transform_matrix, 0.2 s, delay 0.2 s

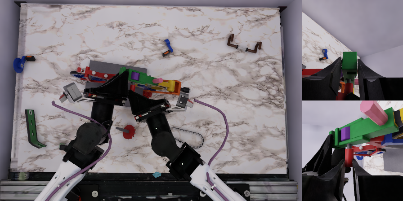R 372 44 249, 93 34 -16, -5 -30 -95, 15. L 424 82 271, 99 -14 -1, -7 -52 85, 24. Camera 301 0 853, 8 -1 -100, 0 -100 1
right matrix: 0.373 -0.053 0.926 0.372 -0.891 -0.298 0.342 0.044 0.258 -0.953 -0.159 0.249; gripper: 0.015
left matrix: 0.124 -0.067 0.990 0.424 0.844 -0.518 -0.141 0.082 0.522 0.853 -0.008 0.271; gripper: 0.024

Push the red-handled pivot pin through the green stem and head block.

right matrix: 0.385 -0.051 0.921 0.377 -0.886 -0.300 0.354 0.043 0.259 -0.952 -0.161 0.249; gripper: 0.000
left gripper: 0.000
